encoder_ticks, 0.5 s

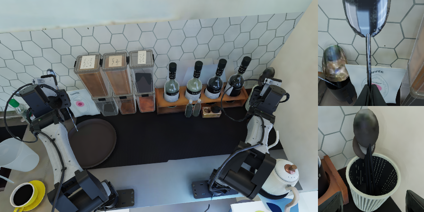R joints -40 76 52 1 -1 -10, 327 -502 240, 72 -58 -39, -57 -81 15, 60. L joints 30 74 71 -22 17 10, 377 391 324, 89 18 -41, 18 -98 -4, 4. Camera -126 10 888, 56 -3 -82, -10 -99 -3
1590,2908,2639,2054,2032,1938,60,2389,2889,2857,1792,2242,2163,4

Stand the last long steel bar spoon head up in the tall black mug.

1590,2908,2639,2054,2032,1938,60,2477,3190,3143,2001,2222,1996,0
